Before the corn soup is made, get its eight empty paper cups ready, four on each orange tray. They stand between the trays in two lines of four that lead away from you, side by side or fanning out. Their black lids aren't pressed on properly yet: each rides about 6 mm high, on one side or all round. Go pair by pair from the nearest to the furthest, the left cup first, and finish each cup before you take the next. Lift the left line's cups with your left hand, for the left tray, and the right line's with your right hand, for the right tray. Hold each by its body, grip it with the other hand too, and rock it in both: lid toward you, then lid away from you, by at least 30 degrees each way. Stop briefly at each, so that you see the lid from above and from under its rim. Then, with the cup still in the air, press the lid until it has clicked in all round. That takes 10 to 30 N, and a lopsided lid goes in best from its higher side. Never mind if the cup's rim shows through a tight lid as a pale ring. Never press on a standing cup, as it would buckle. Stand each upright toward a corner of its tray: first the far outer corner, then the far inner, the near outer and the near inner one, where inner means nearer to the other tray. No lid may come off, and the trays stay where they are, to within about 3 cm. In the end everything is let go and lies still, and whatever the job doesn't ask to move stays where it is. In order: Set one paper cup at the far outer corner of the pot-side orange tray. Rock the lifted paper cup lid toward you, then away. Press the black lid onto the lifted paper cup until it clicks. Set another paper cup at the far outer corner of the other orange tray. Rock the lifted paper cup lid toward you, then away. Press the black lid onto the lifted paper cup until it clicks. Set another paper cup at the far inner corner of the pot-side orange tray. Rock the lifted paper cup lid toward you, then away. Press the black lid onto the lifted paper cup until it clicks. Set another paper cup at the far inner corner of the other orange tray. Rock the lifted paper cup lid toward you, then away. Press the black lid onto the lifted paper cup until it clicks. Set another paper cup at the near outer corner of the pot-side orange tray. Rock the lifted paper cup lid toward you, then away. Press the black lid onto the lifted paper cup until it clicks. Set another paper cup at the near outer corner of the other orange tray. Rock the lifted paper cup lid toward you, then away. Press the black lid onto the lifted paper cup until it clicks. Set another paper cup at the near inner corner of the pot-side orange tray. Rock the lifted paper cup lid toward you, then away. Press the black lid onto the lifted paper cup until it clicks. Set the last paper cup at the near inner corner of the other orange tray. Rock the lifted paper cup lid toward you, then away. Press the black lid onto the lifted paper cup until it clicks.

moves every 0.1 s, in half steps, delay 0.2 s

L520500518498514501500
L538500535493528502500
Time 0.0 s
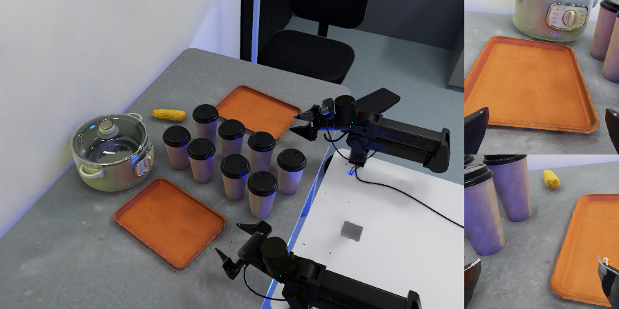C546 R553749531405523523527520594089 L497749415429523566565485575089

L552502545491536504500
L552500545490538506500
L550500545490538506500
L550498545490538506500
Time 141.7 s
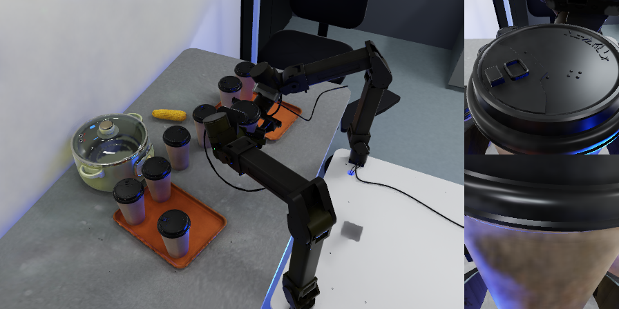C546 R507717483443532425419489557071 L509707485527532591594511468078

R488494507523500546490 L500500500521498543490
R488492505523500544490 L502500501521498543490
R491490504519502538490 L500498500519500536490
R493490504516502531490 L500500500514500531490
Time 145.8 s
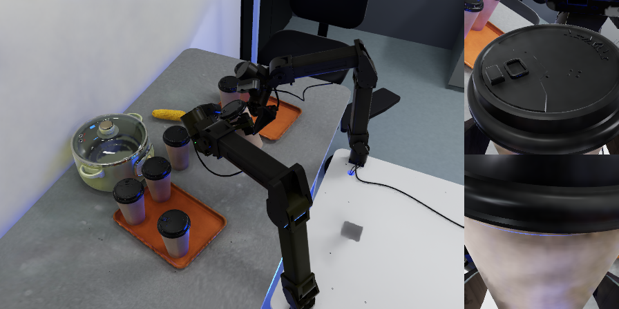C546 R510715481463535414431551551071 L507707486547536581582449475078

R487502509523502544490 L502498501521500543490
R488498507523502544490 L502498499521500545490
R488498507525502546490 L502498499521502545490
R488498507519502536490 L500498500517502536490
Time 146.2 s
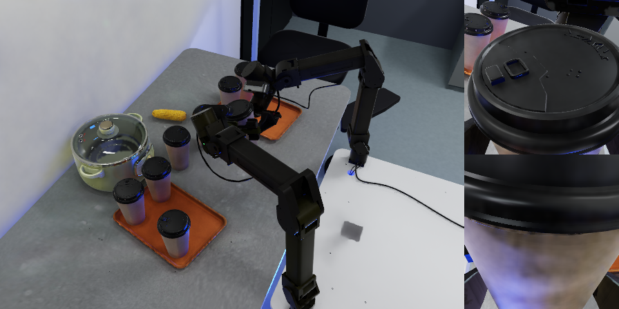C546 R509716482453536419420522556071 L508707485536536586593479470078

R490498506514502525490 L499500502512500524490
R495498505508502515490 L500500500507500512514
R498496501504502507490 L500500500502500507511
R498496501 L500498500501502502510
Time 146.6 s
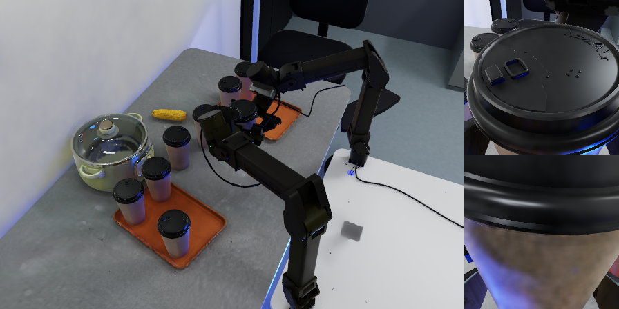C546 R507716482448534422418505557071 L508707485531534589595496468078

R505500497 L500494500
R507500498 L502492501503504503500
R507500496 L502492501
R505500497 L502492501
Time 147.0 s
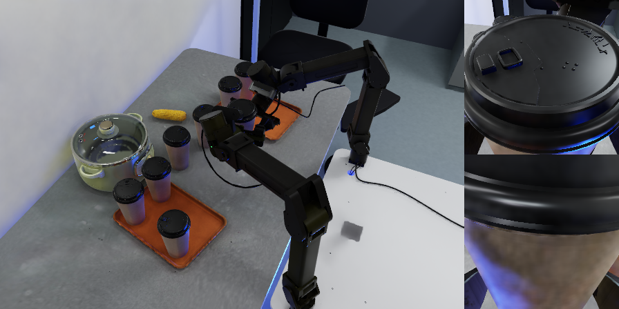C546 R506716483445534424419501559071 L508708485530536588595496469088

R505502497 L492486475
R502502499 L483478450
L479470434
L482468435
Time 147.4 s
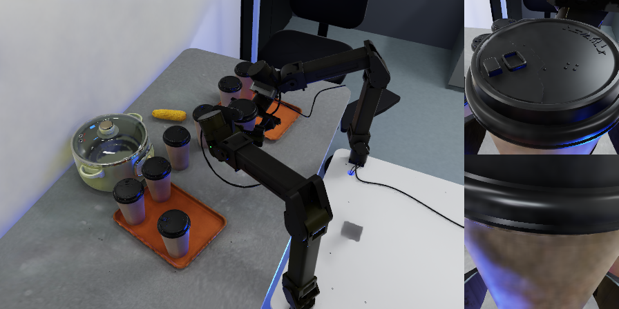C546 R507716483446534423419502558071 L507705481531535589595498468088

L490454452
L494440467
L503430488496502499500
L507434504491500495500
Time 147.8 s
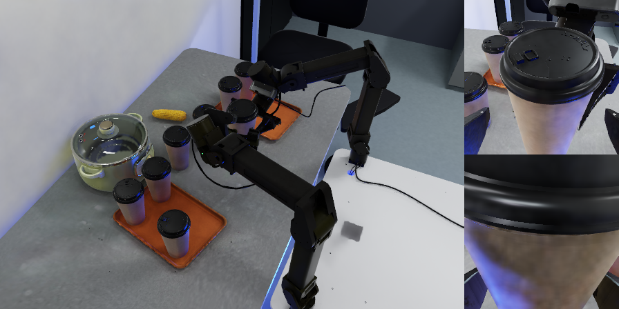C546 R507716483446534423419502558071 L503698473530534589595499468088

L516462531491500495500
L521484551493498496500
L519500565495496496460
L517500569498496499460
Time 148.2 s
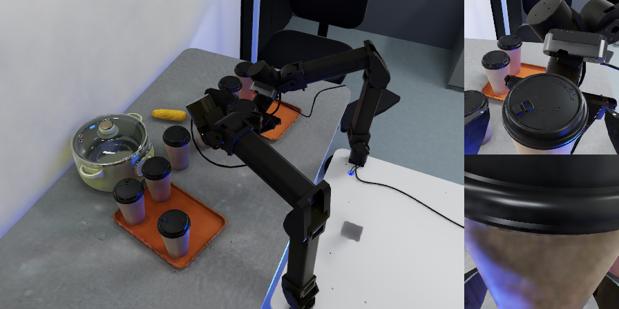C546 R507716483446534423419502558071 L506686477532536587594497466088

L514504562498496499469
L513510558498496499489
L506514537
L501518521
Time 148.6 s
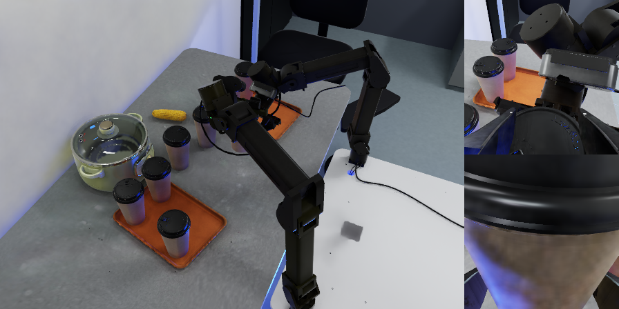C546 R507716483446534423419502558071 L510687488533537587594496466047

L495526509
L496530505
L496518501
L498520501
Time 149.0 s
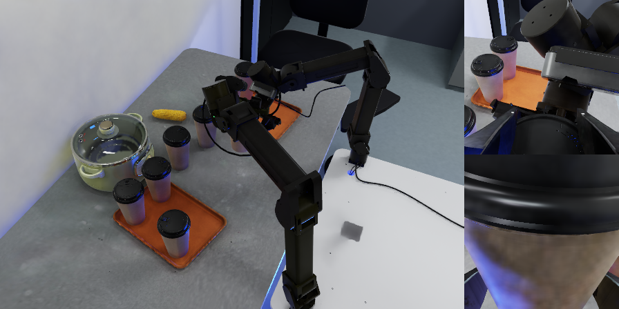C546 R507716483446535423419502558071 L511691492532537587594496467045

R500496500 L498526501
R500496500 L496530499
R500494500 L496534499495498496500
R499492498 L496536499493496496500
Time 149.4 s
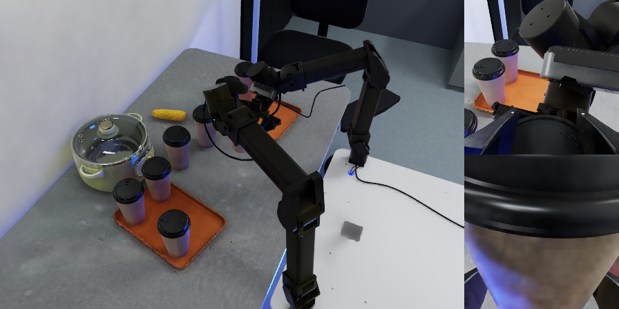C546 R507717483446535423419503558071 L511692492532535588594499467045

R499488498 L496532499491496495500
R501482498 L496526501492496498500
R501482498 L496526501490496497500
R501486498 L496528501490496497500
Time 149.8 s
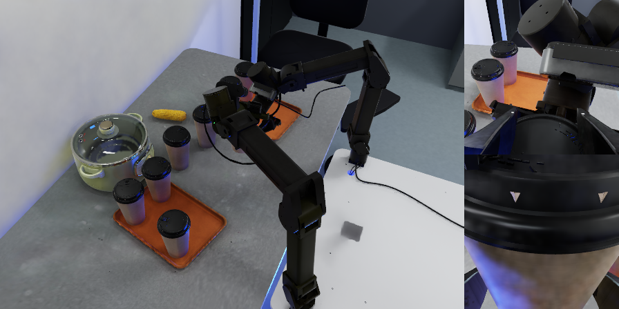C546 R507717483446536424419503558071 L511693492532534589594499466045

R501486498 L496528499490496497500
R501488498 L496530499490496497500
R499486498 L496526501490496497500
R499484496496498505490 L496524499490496497500
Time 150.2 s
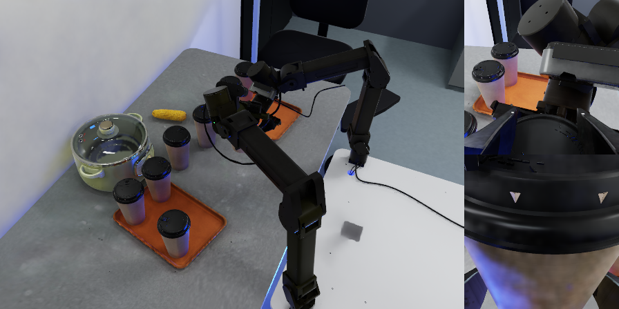C546 R507717483446536424419503559071 L511693492532533589594499466045

R499484496496498505490 L496524499490496497500
R499484496496498505490 L496522499492496498500
R501486496 L496524499490496497500
R501486496 L496524499490498497500
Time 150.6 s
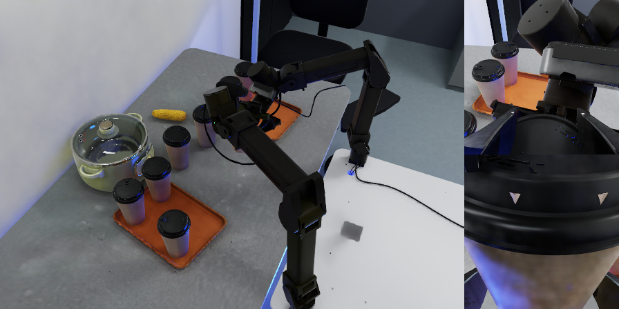C546 R507717483446536424419503559071 L511693492532533589594499467045

R501488496 L496526499490498497500
R503492497 L498526499490498497500
R503492497 L498528499490498497500
R503492497 L498528499490498497500
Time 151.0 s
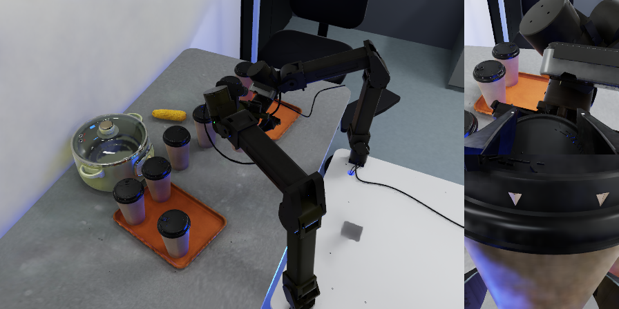C546 R507716483446536424419502559071 L511692492531533589594499467045

R503494497 L498528499490498497500
R503494497 L498528499490498497500
R502494499 L496530499490498497500
R501496498 L496530499490498497500
R501496498 L496530499490498497500
R501496498 L496530499490498497500
L496530499490498497500
L496530499490496497500
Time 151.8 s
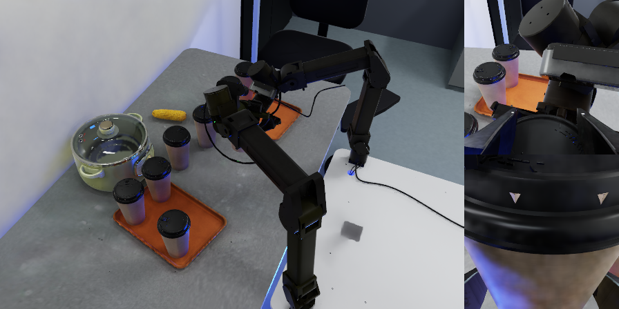C546 R507716483446535424419502559071 L511691492532533589594500467045

L494530498490496497500
L494532498488496497500
L494532500488496497500
L494534500488496497500
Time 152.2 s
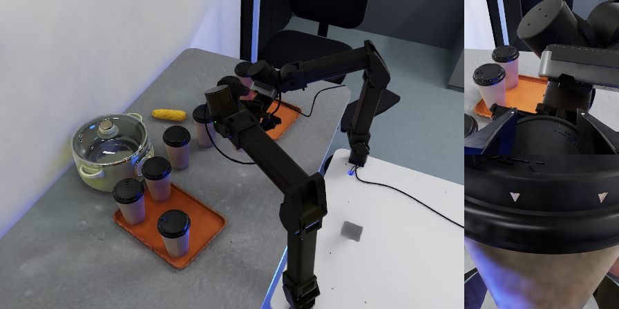C546 R507716483446534423419503558071 L512691492532532589594500467045

L494534498488496497500
L494534498488496497500
R500504500 L492504498488496497500
R500508500 L492474498488496497500
R500514500 L494452498488496497500
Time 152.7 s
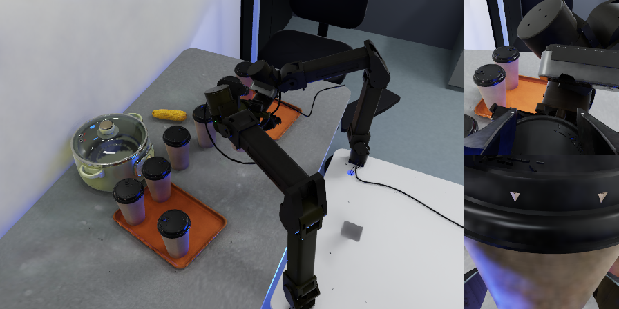C546 R507715483446534423419502558071 L512691492532532589594500466045

R501526502505502495490 L496458499495498496500
R498540508509506490490 L494450490
R497552512512510485490 L492432483
R494556513513512483490 L494434484
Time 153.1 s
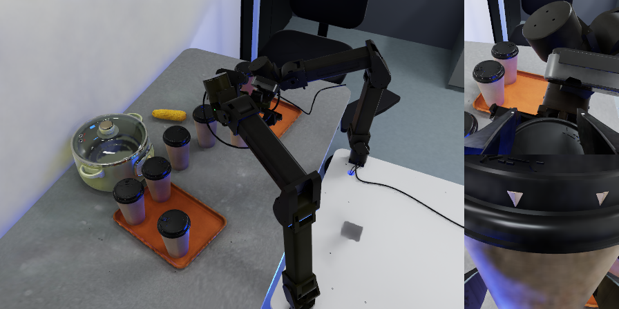C546 R508709481448527419416499554071 L511685492531538587595496468045

R505574541512522478490 L495458472508494502540
R517586567511530476490 L492480462508488502540
R521576584512534480490 L480486459509482505530
R519564582511532484490 L475486464513480506511
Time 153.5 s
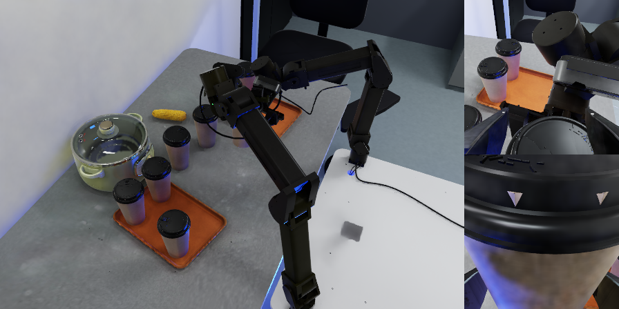C546 R510710483447526419416499554071 L509681488528541587596493472068

R522566581511530484490 L471498476513480506500
R524566579509530484490 L469504483513480506500
R527566578507530483490 L471506494513480506500
R528564578507530483490 L471508498512478508500
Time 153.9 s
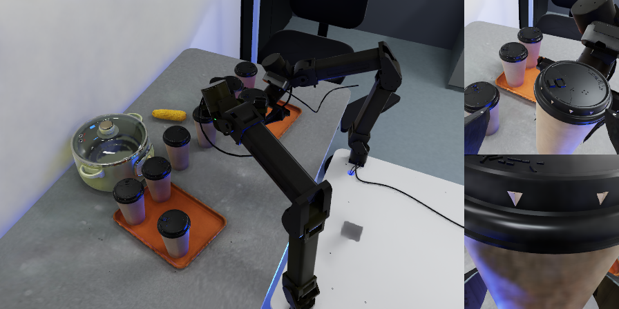C546 R515715496438528427424499565071 L505686482516542589599494485088

R528564578507530483490 L472508505512478508500
R528564578505528483490 L473506507512480508500
R531568577503528482490 L474504512515480506500
R533568575503528482490 L475504514515480506500
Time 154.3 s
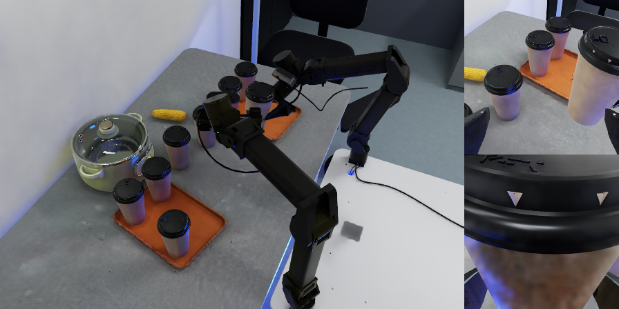C546 R520718508429527435432498574071 L499694481502543590600495500088

R533564575503528482490 L475502516515480506500
R533564575503528482490 L475502516515480506500
R536566574501528480490 L474502518514478508500
R536566574499528479490 L476502518514478508500
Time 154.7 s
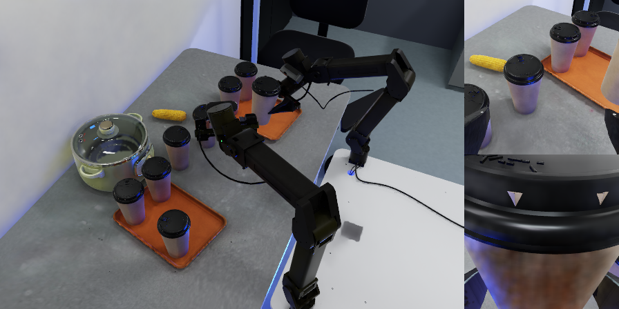C546 R525722521421527444441497581071 L495703482490543590599496513088

R536566572499528479490 L476502520515480506500
R539566571499528481490 L475504522513480506500
R539566571497526481490 L475504522513478506500
R539566571495526480490 L473504522513478506500
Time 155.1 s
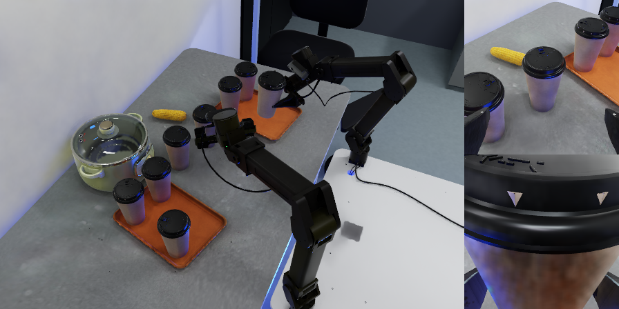C546 R531725534415527455452496588071 L491711485477542588596498526088

R539566569495526480490 L473504522515478506500
R540562567495526480490 L473504522515480506500
R540564565495526480490 L473502522515480506500
R540564565493526481490 L475502522515480504500
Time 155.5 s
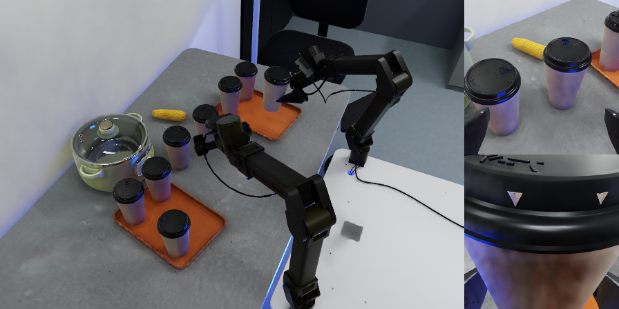C546 R536729547410527465463496593071 L487720488464542583592499540088

R541564563493524481490 L475504522514478504500
R541564563493524481490 L473504522513478506500
R541566561493524481490 L473504522513478506500
R541568561491524481490 L473506522515478504500
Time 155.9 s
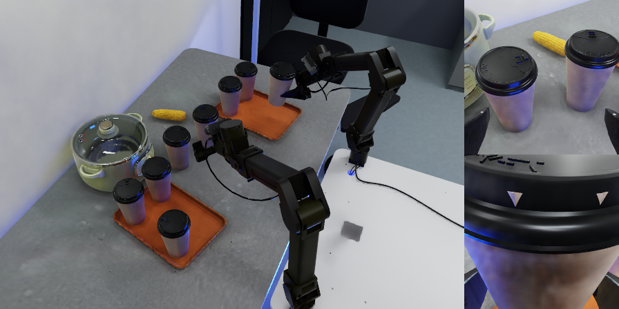C546 R542733559407527476474496597071 L483728490452542577585501552088

R540572559490524483490 L475506522515478504500
R539574556490524483490 L475506522515478504500
R532586542490526483490 L473506522515478504500
R526600528488526482490 L473504524515478506500
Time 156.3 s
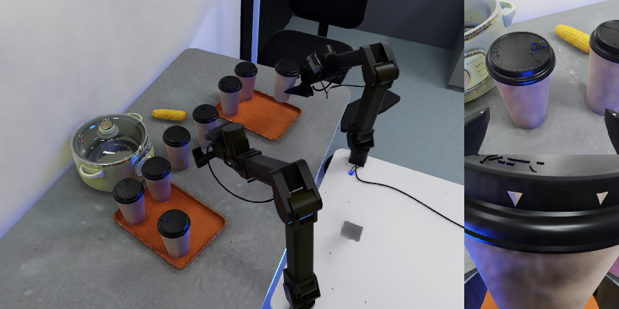C546 R548738571405527487486496599071 L479736493441541569577502564088

R519608515488526482490 L473502524515480506500
R514606510488526482490 L477498523515482504500
R512588508488524482490 L481488518515486504500
R512570508490520483490 L481488518515486504500
